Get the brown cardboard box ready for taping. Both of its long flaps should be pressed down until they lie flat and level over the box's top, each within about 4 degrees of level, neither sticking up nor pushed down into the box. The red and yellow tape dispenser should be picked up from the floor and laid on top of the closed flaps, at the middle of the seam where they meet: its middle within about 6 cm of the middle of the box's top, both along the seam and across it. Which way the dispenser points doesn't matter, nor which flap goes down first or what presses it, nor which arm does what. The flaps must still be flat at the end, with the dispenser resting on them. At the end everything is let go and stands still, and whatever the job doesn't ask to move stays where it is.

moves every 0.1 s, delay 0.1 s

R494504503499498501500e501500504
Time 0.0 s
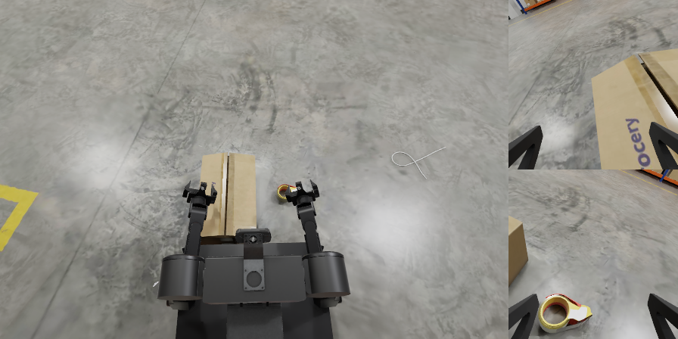C562 R552795389496535594594471515099e578792271 L438794386494534594595531495099e422793267

R480515510495494503500e506499516
R461529517490489506500e510497532 L500498500
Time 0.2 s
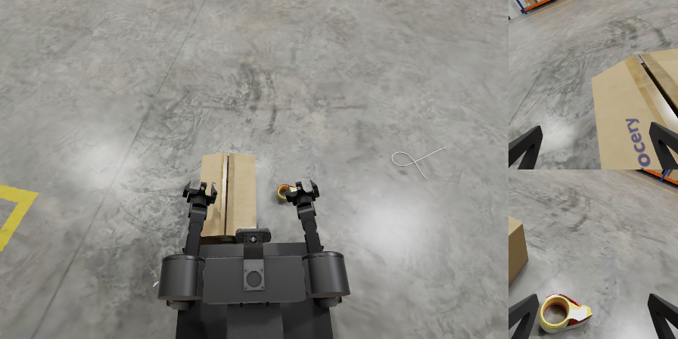C562 R550797389493537593595475518099e578792273 L438794386494534594595531495099e422793267

R444542524486483506500e514493550
R445553523481482504500e519487560
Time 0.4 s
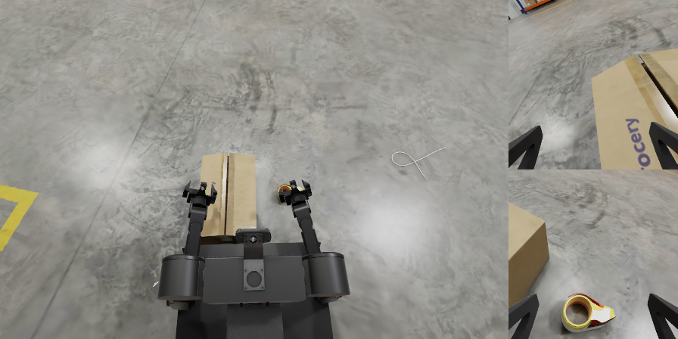C562 R537803393479543588594484531099e579791281 L438794386494534594595531495099e422793267

R453565517476483500500e520481565
R467572510475484496500e519476566
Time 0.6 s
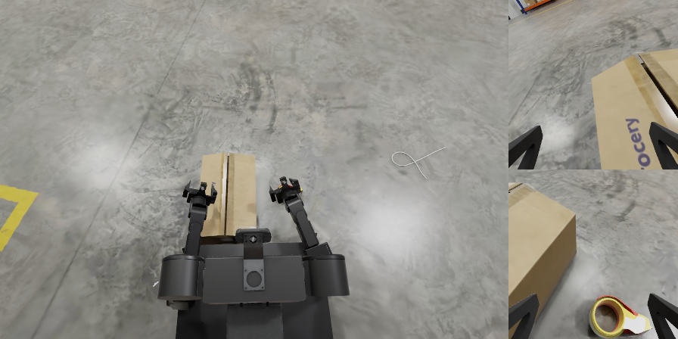C562 R521817396463558572588496548099e582788297 L438794386494534594595531495099e422793267

R491572506474488492500e518471563
R517570504474493488500e518467558
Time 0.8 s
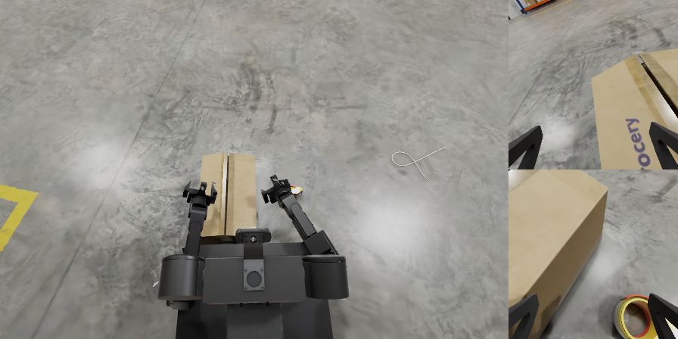C562 R517827396460568561584501554099e584784306 L438794386494534594595531495099e422793267

R538560505478498486500e516466551
R549547506482501485500e514468541
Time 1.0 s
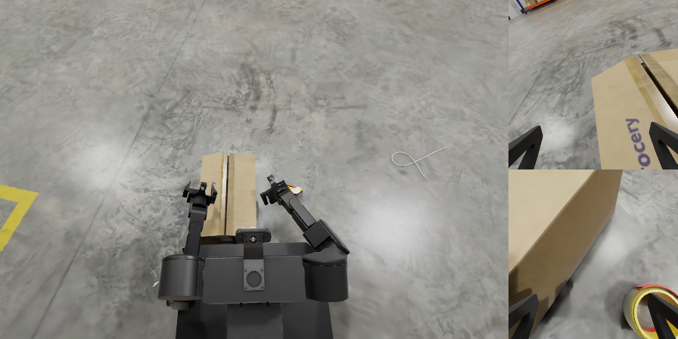C562 R520838397462579548582505557099e586778316 L438794386494534594595531495099e422793267

R550534506487502487500e511474530
R539520506493502491500e508482518
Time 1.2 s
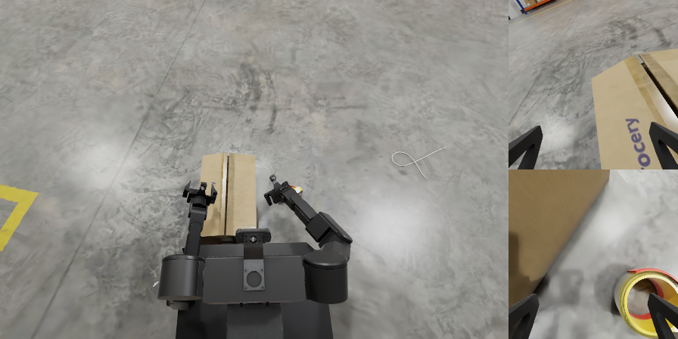C562 R527845398469586540583504556099e587773322 L438794386494534594595531495099e422793267

R525510503497502494500e506490508
R514504501499501497500
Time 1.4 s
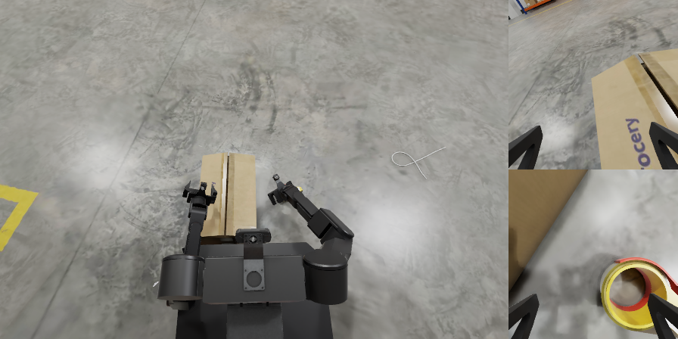C562 R531847398473588538584502555099e588772324 L438794386494534594595531495099e422793267

R509501502
R510499503
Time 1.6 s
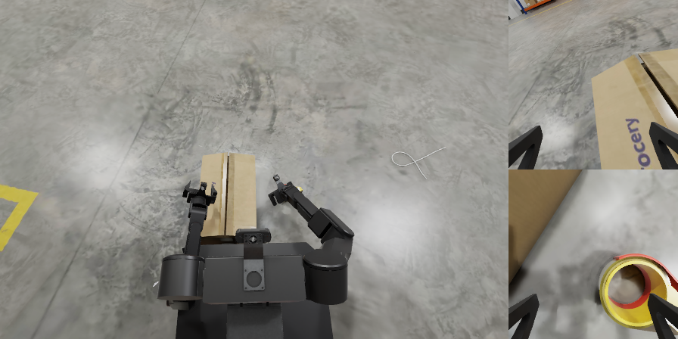C562 R531848398473588538583502555099e588771325 L438794386494534594595531495099e422793267

R510499503
R510499503
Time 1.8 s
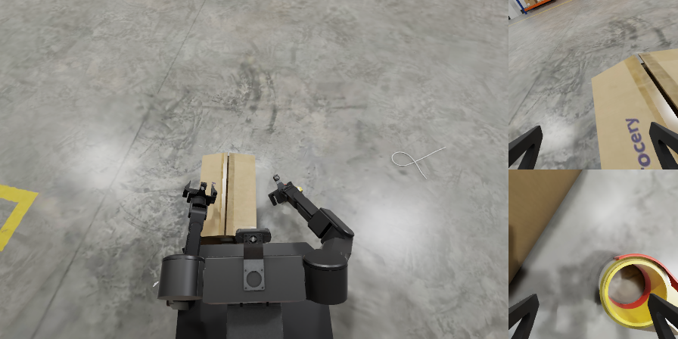C562 R531848398473589538583502555099e588771325 L438794386494534594595531495099e422793267

R509500503
R505501502
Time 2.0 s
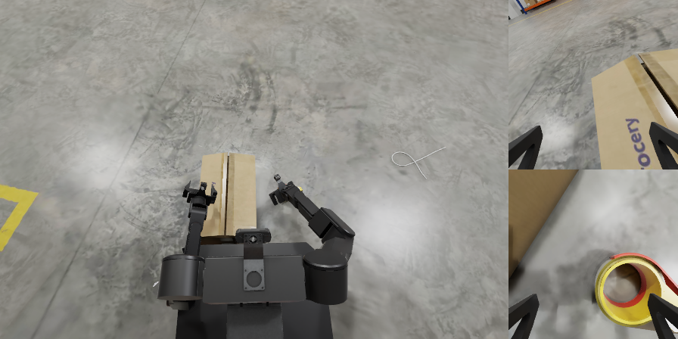C562 R533847399474589538584501555099e589771325 L438794386494534594595531495099e422793267

R502501500
hold
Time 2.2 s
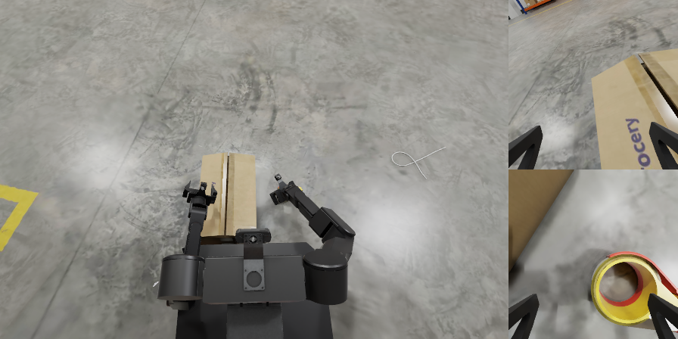C562 R533848399474589538584501555099e589771325 L438794386494534594595531495099e422793267

hold
hold
R500510502500500500474 L508505490495504499500
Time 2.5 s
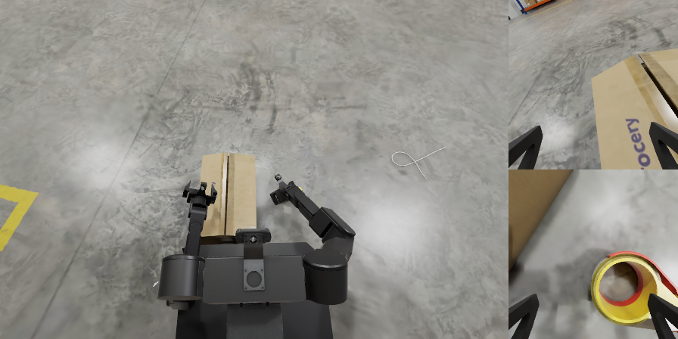C562 R533848399475589538584501555099e589771325 L438794386494534594595531495099e422793267

R499521504500500500474 L516510481489508498500
R499528504499501499471 L520511473487511498500
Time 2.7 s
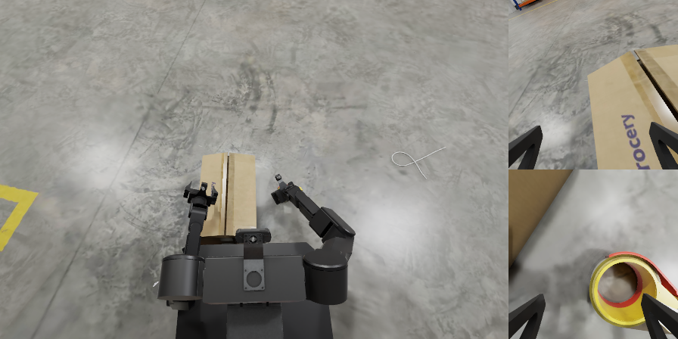C562 R536851400475589539584500554071e588771326 L440797384499542591595528488099e421792266

R490528502498500500486 L522509472488512498500
R487517501499499500493 L515504481493508499500
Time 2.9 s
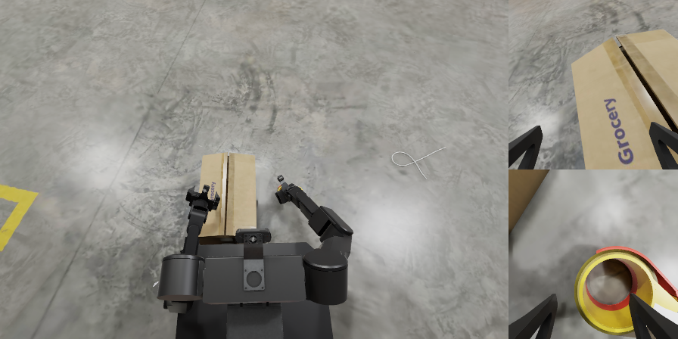C562 R536856400475589538584501554057e585771327 L445800378508551586594524478099e419791264

R491516502 L515504481492508499500
R493518503 L520509475488511498500
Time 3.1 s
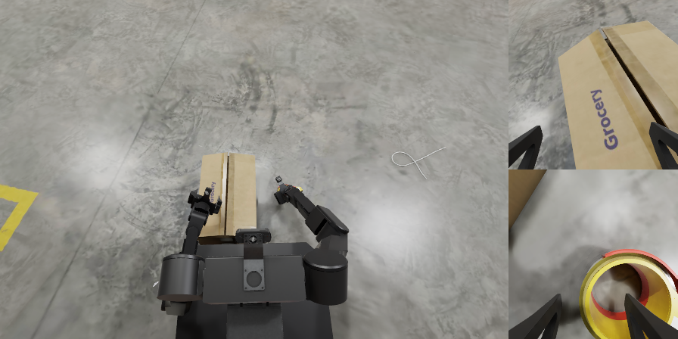C562 R536858401475589538584500554057e582771329 L447801375512556582594521472099e418791263

R491515501 L515505481493508499500
R490507499499499500460 L515507480492508499500
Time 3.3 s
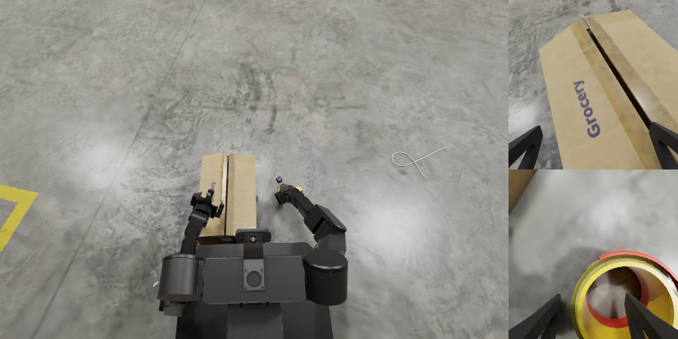C562 R536862401476589538585500553057e580771330 L451803371518560578592518465099e416790262

R491502500500499500460 L520510475488510498500
R492501500500499500460 L515505481492508499500
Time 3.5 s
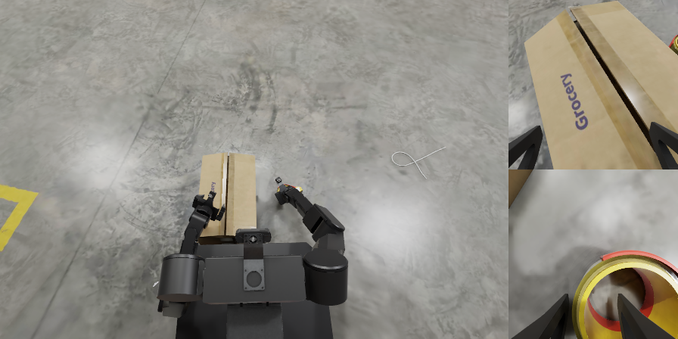C562 R535862401476589538584500554024e579771330 L455805367524567570590512458099e415790262

R491502499500499500477 L515507480492508498500
R491503497500499501487 L520510475488511497500
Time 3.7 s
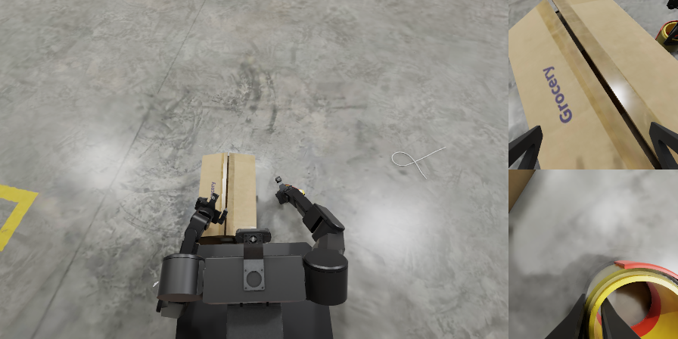C562 R535861402476589538584500554013e579771331 L457807364529570565588508453099e414789262

R492503497500499501488 L514508481491508499500
R493503497499499501488 L511514485496504500500
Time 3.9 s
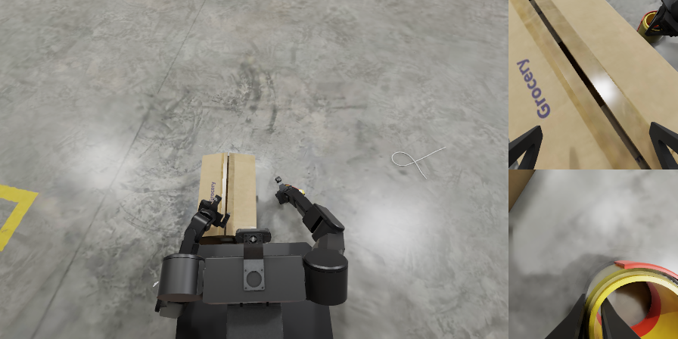C562 R535861402476589538584500554013e579771331 L461809360534574558585502447099e414789262

R493503497 L513523482496504500500
R493503497 L515530477494504500500
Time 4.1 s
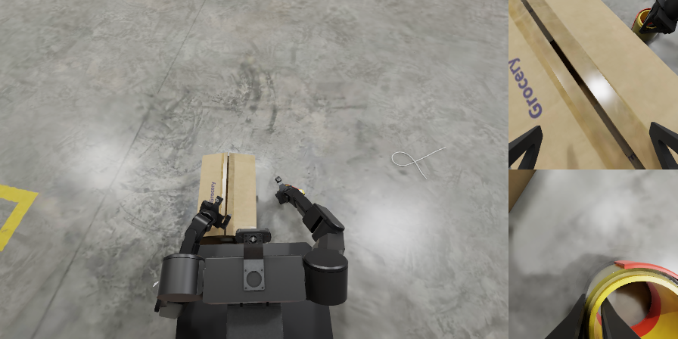C562 R535861402475589538584500554013e579771331 L463811358536574557584502445099e414789260

R493491498 L508534484495502500500
R493481498 L504532492
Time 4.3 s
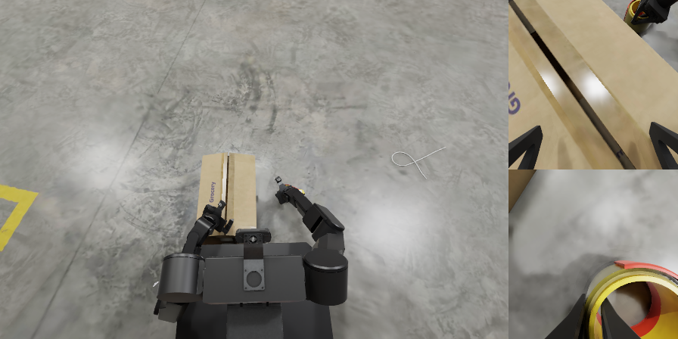C562 R535861401477590537584500554013e579771331 L465816355537575555583501444099e414789259

R492474501 L503531493497500501500
R498481502 L504522493
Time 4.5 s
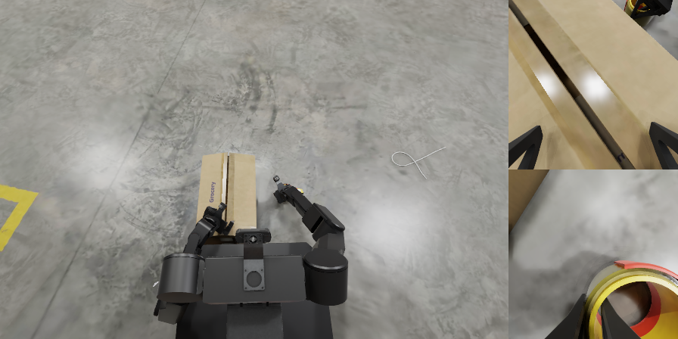C562 R531856402475590537583500556013e581771330 L465820355536575555583502444099e414789258

R505486501 L504517493497500500500
R504487499 L503514496
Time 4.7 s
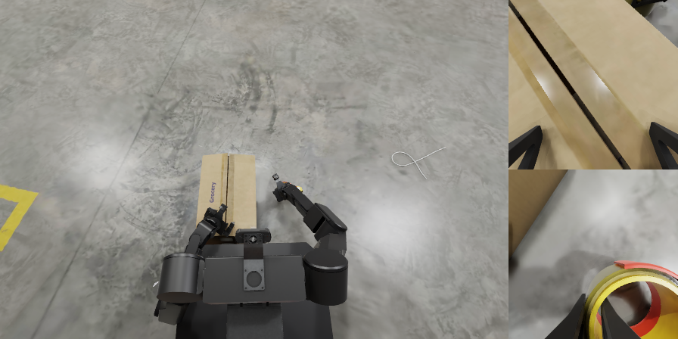C562 R532854402475589537583500556013e582770330 L465822355536576555583501444099e415789258

R501486500 L502515495
R501488499 L502514495
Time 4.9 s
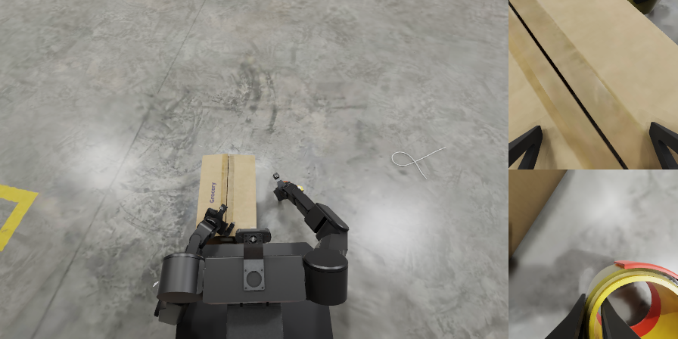C562 R532851403475589538583500556013e583770330 L465823355536576555583501444099e415789258

R502490499 L503513495
R503491499 L503513495
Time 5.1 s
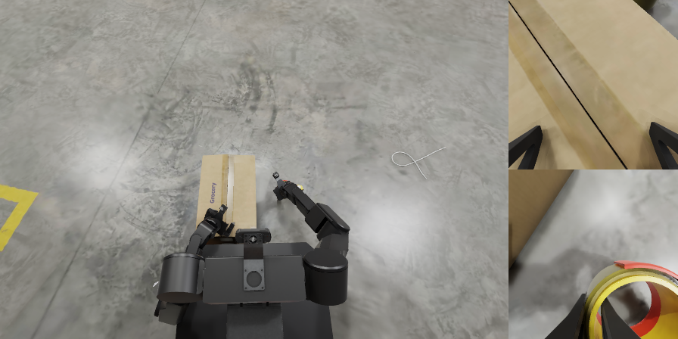C562 R532850403475589538583500556013e584770330 L465825355536576555583501444099e415789258

R503491499 L503513495
R503491499 L503513495
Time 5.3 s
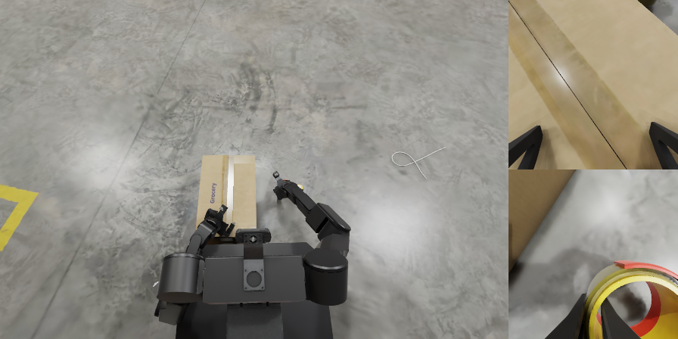C562 R532848403475589537583500556013e585769329 L465826355536576555583501444099e415789258

R504493499 L503511495
R504496498 L503509495
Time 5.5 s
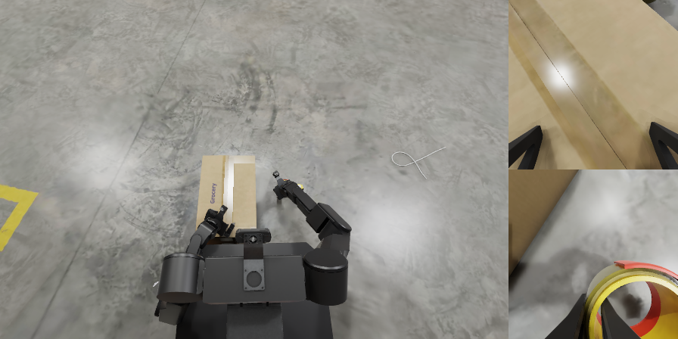C562 R532847403475589538583500556013e586769329 L465826355536576555583501444099e415789258

R504498498 L503508495
R504499498 L502508495
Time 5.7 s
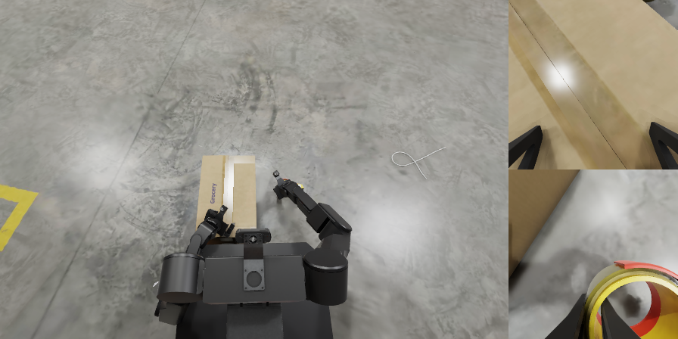C562 R531847403475589538583500556013e586769329 L465826355536576555583501444099e415789258

R504499498 L502508495
R504499498 L502508495
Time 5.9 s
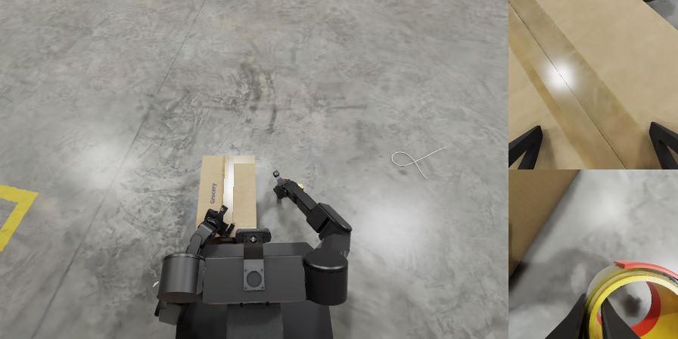C562 R532847403474589538583500556013e586769329 L465826355536576555583501444099e415789258

R503500498 L502508495
R501500499 L502508495
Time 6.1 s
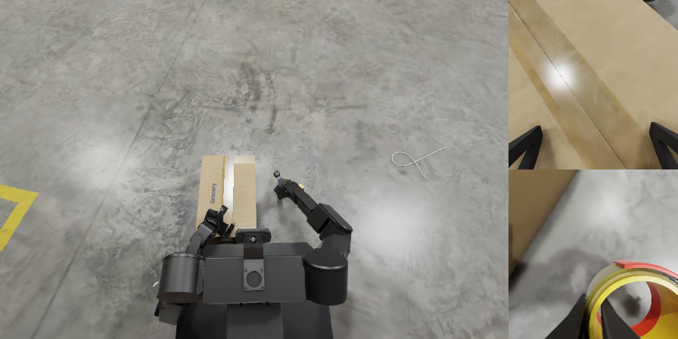C562 R533847403475589538583500555013e586769329 L465826355536576555583501444099e415789258

L502508495
L502508495
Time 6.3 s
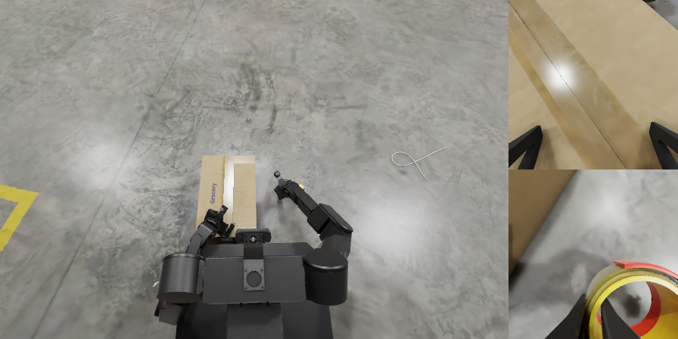C562 R532847403474589538583501555013e587769328 L465826355536576555583501444099e415789258

L502508495
L502508495
L502508495
L502508495
R500482500501497500490 L500491495
R500464500500495500490 L497474495
R495447502502492500490 L488463498
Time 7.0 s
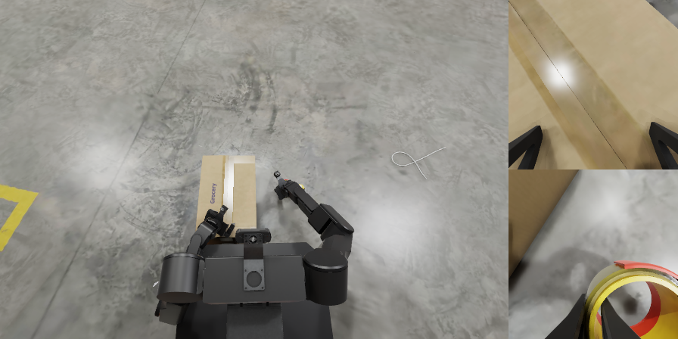C562 R533842401474590535582501557013e590768327 L466826353535579550583499444099e415789257

R488440504503490501490 L479455504504501499500
R478442505504490502490 L469466505504500501500
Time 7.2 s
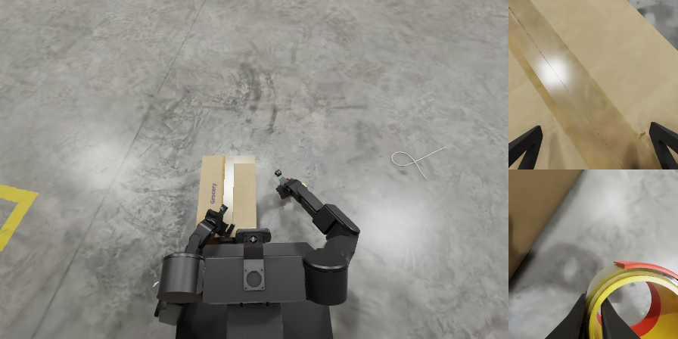C562 R533834398473591531578502562013e594766327 L464819352538578550582496443099e413788257

R477446509505492502490 L469475506505500501500
R477455505503493501490 L474481503503500500500
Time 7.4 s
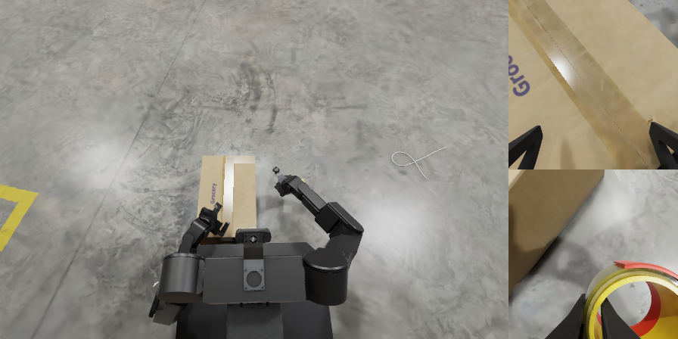C562 R529825399470590532575502566013e595764328 L458816353537578551582498443099e408786257

R475463502503493500490 L474484501
R471465502503493501490 L474485502
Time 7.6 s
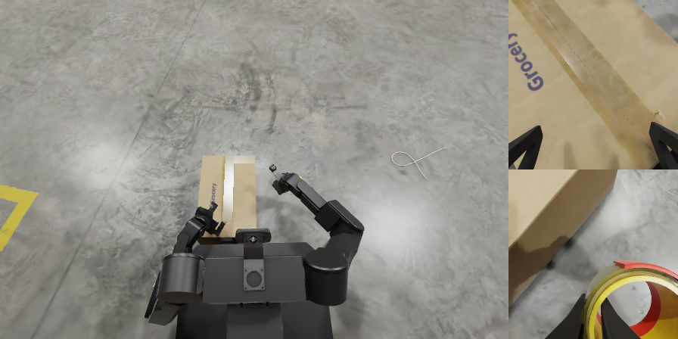C562 R525819398469590531572501569013e596762329 L453814353537577551582498443099e405784256

R466468499502493501490 L475486502
R460473498502492501490 L476487502
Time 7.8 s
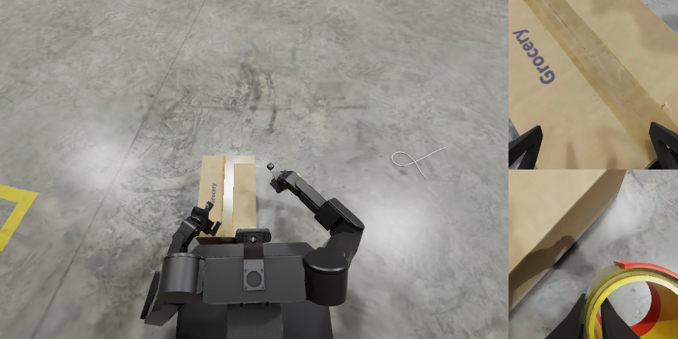C562 R523814397469590530571501571013e595762331 L449813353537578551582498443099e402782256

R451477496503491502490 L477487501
R448480494502491502490 L477488501
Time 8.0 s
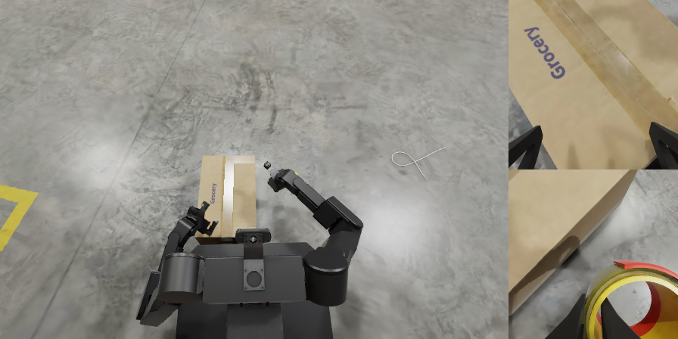C562 R516810396467590529568501574013e593762332 L445812352537577551582498443099e399780255

R465486496502493501490 L484491501
R468489499503494500490 L485492502
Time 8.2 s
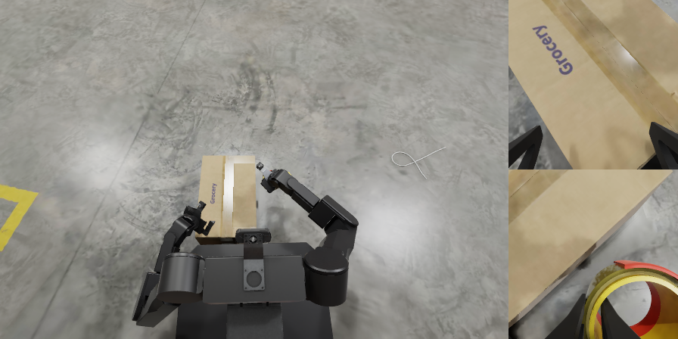C562 R509808394464589527564502577013e590762334 L442811352537577552582499443099e397779255

R464491498502494499490 L485491501
R450490494501491501490 L479491501
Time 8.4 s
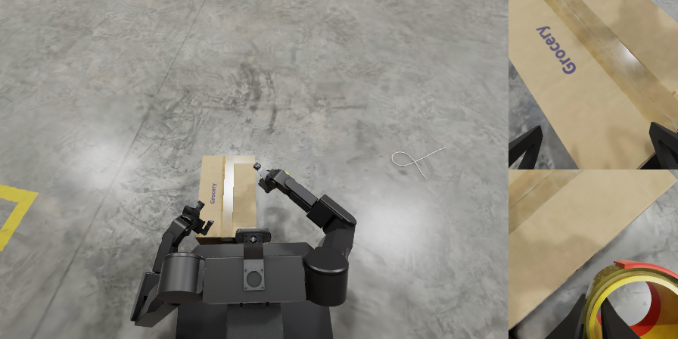C562 R506808393465590527563501578013e587763335 L441810352538577552582498443099e396777254

R462490497502493501490 L483493501
R469494499502495500490 L485495501
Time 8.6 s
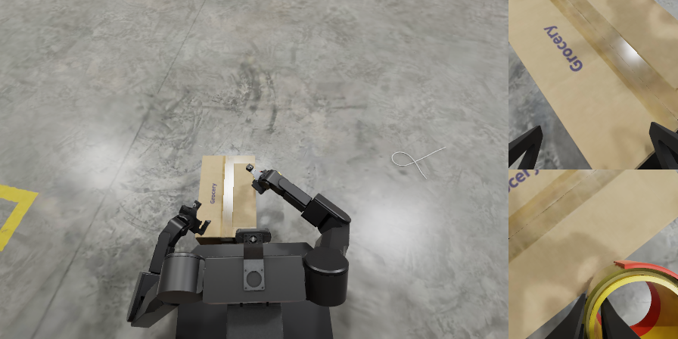C562 R496806391461589525558503581013e583763337 L438809352537577552582500443099e394776254

R466497497502494499490 L485495501
R456496495502493499490 L479494501
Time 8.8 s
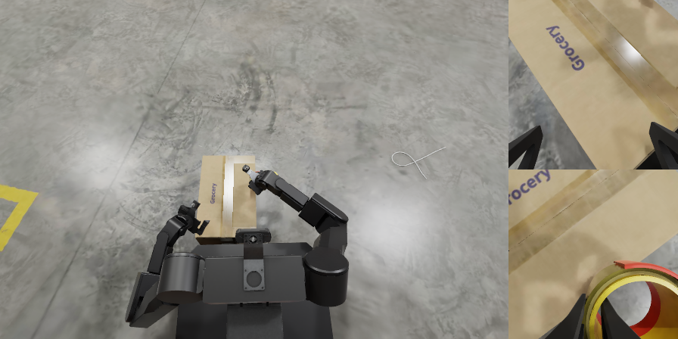C562 R494807390462589524557502582013e579764338 L436808352538577552582499443099e393775254

R464495497501494500490 L484495501
R467495498501494500490 L486496501
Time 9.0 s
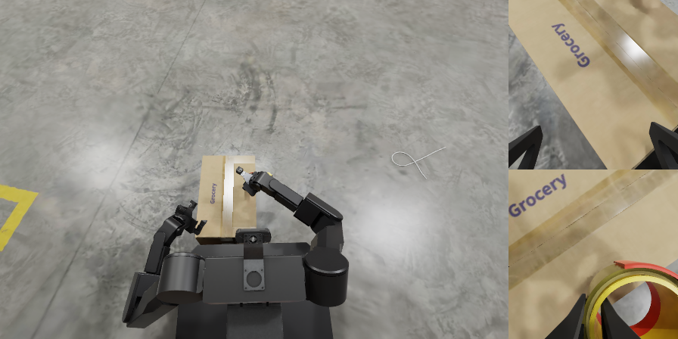C562 R485806387460589523553502585013e575764340 L433808352537577552582499443099e391774253

R468498499502495499490 L487495501
R457497495502493500490 L483495501
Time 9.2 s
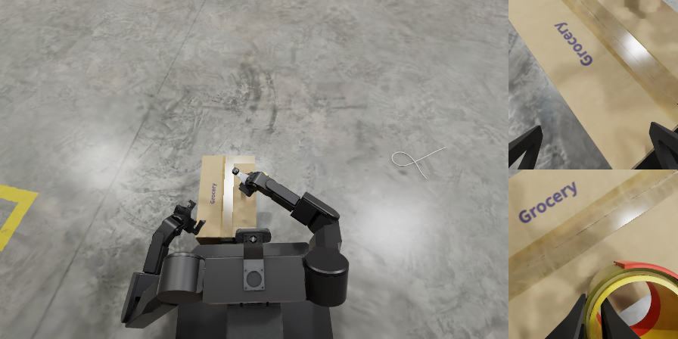C562 R481807387460589521550502586013e570765341 L432807352537577552582499443099e390772253

R465495495501494500490 L486495501
R468495498501495500490 L489496500
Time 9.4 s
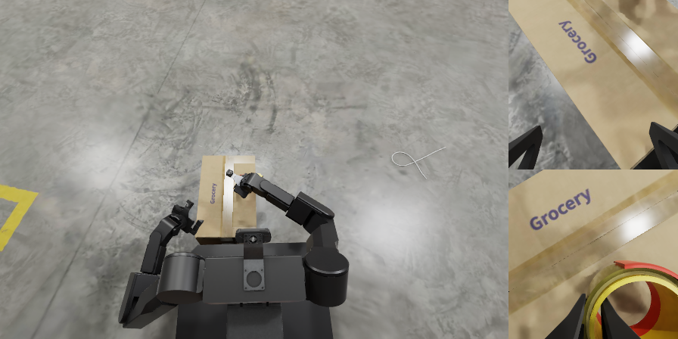C562 R475807384458589520547503588013e567765342 L430807352537577552582499443099e389772253

R466497499502495499490 L489495500
R456498495502493499490 L486495501
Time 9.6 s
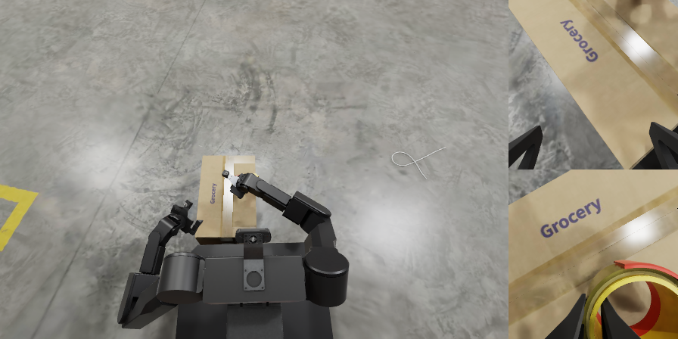C562 R472808385459589519546502589013e563765343 L430807352538577552582499443099e388771253

R464495495502493500490 L488495502
R471501498502497499490 L490495501
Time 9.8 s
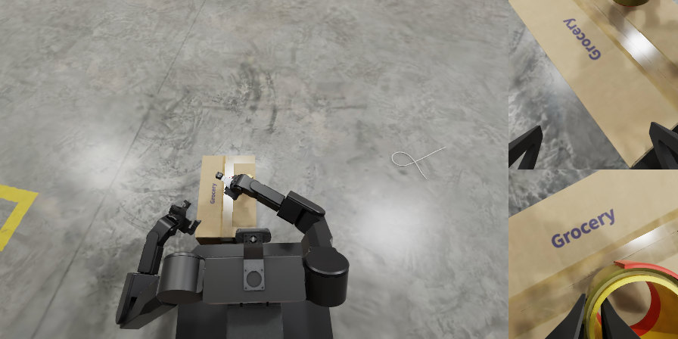C562 R464807381457589517541503591013e558765344 L428806352537577552582499443099e388770252

R474509501 L491495500
R470512497 L489495501
